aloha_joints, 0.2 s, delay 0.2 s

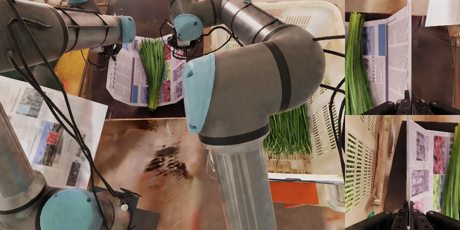R joints 115 -36 64 -117 -91 11, 660 173 167, 0 -1 -100, -24 97 -1, 3. L joints 95 -57 103 -136 -90 -9, 586 465 171, 0 -1 -100, -25 97 -1, 3. Camera 51 -7 962, 37 19 -91, 23 -97 -11
[1.666, -0.993, 1.797, -2.373, -1.577, -0.151, 0.03, 2.000, -0.629, 1.116, -2.050, -1.585, 0.191, 0.03]

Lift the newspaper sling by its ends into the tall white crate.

[1.664, -1.039, 1.783, -2.317, -1.576, -0.154, 0.00, 1.999, -0.664, 1.107, -2.014, -1.578, 0.190, 0.00]
